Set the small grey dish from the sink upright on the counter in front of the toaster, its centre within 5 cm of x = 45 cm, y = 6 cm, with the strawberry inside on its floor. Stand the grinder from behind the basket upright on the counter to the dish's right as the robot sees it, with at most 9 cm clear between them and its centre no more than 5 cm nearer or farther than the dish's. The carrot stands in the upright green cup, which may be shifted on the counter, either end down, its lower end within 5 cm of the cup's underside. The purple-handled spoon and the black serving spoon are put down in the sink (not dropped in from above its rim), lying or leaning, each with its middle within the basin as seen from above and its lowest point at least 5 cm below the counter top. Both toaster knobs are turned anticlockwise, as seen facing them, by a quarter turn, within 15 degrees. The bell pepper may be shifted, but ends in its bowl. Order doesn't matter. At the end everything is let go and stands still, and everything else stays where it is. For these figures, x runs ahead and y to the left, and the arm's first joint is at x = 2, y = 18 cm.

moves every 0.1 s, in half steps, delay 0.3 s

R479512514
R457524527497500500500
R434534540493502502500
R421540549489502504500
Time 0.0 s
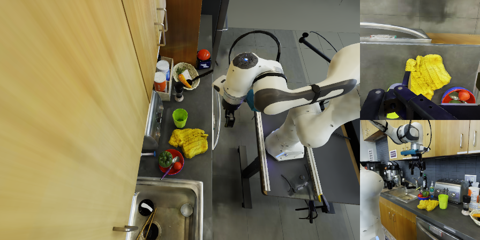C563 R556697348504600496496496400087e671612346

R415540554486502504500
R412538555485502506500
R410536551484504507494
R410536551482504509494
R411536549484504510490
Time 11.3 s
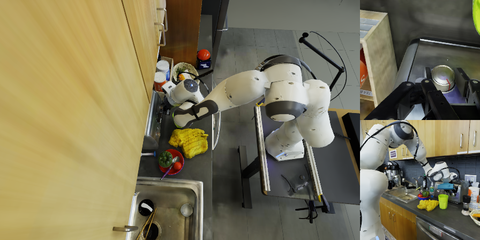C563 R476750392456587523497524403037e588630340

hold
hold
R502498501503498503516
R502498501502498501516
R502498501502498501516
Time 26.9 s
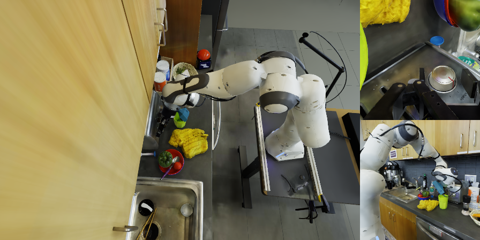C563 R474750349461569439487430430053e586632350

R500498500500498500461
R500498500500500500465
R500498500500500500465
R500498500500500500465
hold
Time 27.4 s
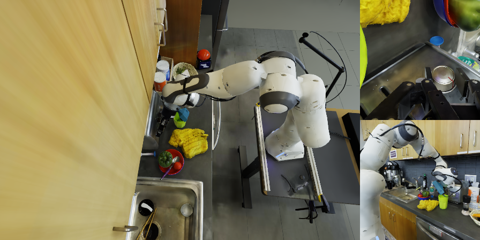C563 R474750349461569439487430430036e586632350

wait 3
R500498500516496500490
R502498501534494499490
R502500501548494498490
R500500503558494498490
R500500503560494499490
R500500503560492499490
R500500503558492498490
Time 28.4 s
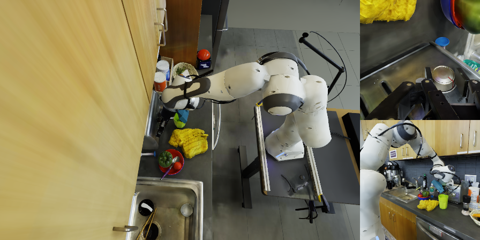C563 R474750349463579451488444418036e588630346

R500498503558492498490
R500498503560490499490
R499498504561488501490
R497498503560488499490
R497498503560490499490
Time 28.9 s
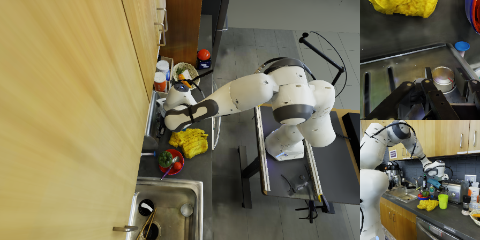C563 R475750349467593482489477403036e591628335

R497498503558490498490
R497498503560490499490
R497496503560490499490
R497496503560490499490
R497496503560490499490
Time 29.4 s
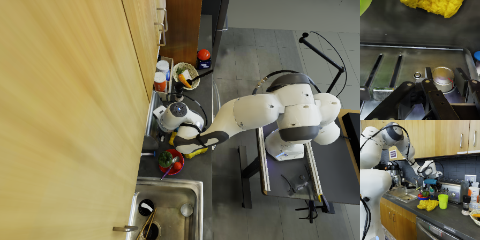C563 R475750350469594512494510401036e593631322

R497496503561490498490
R497496503562490496490
R497496503562492496490
R497496503547494497490
R497496500531498497490
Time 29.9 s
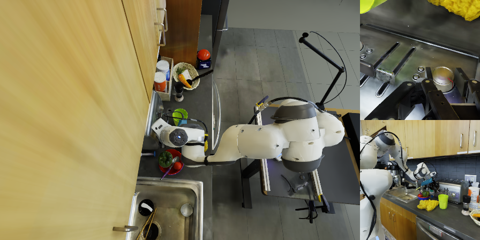C563 R475750350468584545500547412036e596641301

R497498500517500495490
R497498500508500496490
R497498500505502497490
hold
hold
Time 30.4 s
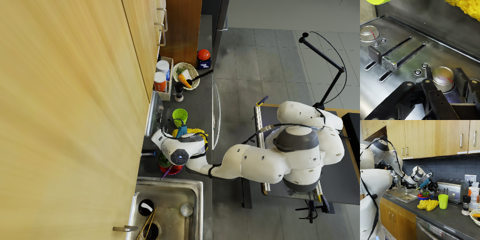C563 R475750350467574558503562422036e599651290

hold
hold
hold
hold
hold
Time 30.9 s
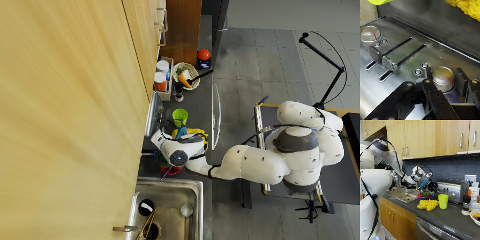C563 R475750350468574559503563423035e599651289

hold
hold
hold
R497498500500498500517
R497498500500498500517
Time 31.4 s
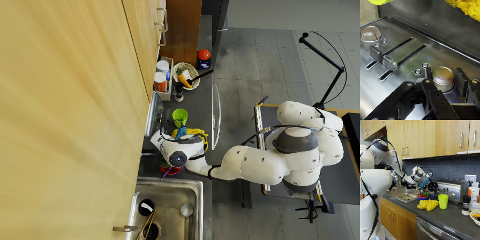C563 R475750350469574560503564423035e598652289

R497498500500498500517
R500502500500498500510
R505510497
R507514498
R507514498
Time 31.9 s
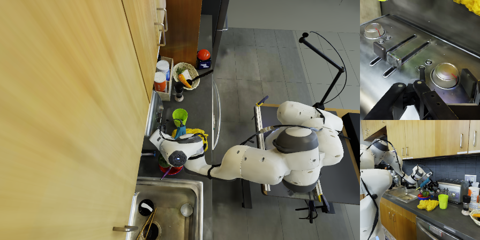C563 R473748351468573560503565424053e598651289

R507512498
R506510499
R503506500
hold
R507480482
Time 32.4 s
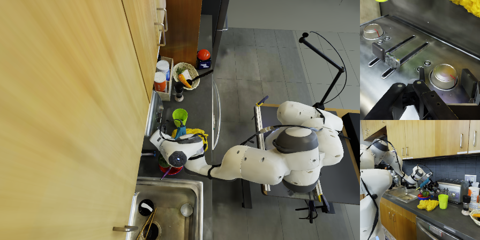C563 R474749350468573560503564424053e599652289

R516458464
R525436453496500499500
R536420449491502495500
R546416450483504492500
R553418450479504488500
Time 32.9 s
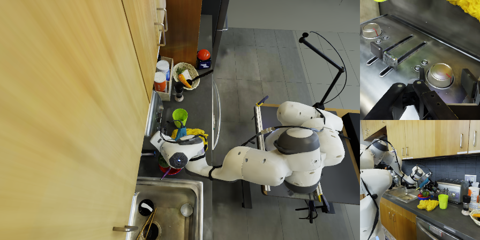C563 R474746347467572560504565424053e601650289

R557436443477502487500
R560452433476502485500
R560474420474500484500
R559488414476500485500
R553498412476500485500
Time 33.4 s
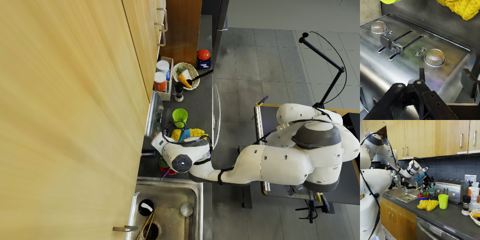C563 R480734337470578555505559419053e610641290

R552506411476502485500
R549516408476504485508
R546520406474506487508
R541522405474508487509
R538522402476508488500
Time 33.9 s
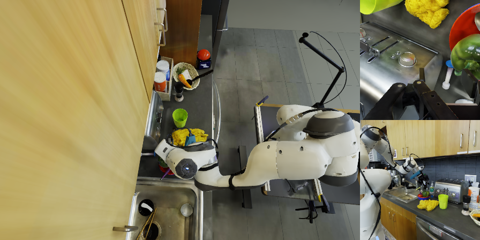C563 R489734322475585546511550414055e615634293

R535522402476508488507
R533524406476508488505
R532528407476510488507
R529530410476510488500
R526532413476510488507
